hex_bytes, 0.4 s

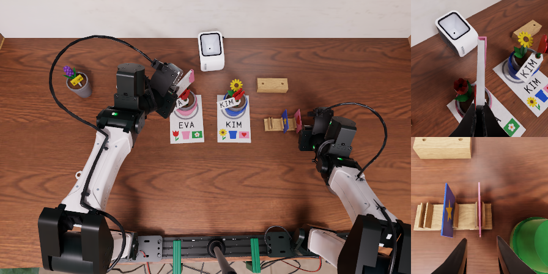R 345 825 319, -2 71 70, 100 1 2, 24. L -67 700 383, 50 60 62, 78 0 -63, 6. Camera 926, 3 94 33, 100 -3 0

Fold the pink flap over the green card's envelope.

800800800800800800BC67AD7F985C7F97C67E8FFF
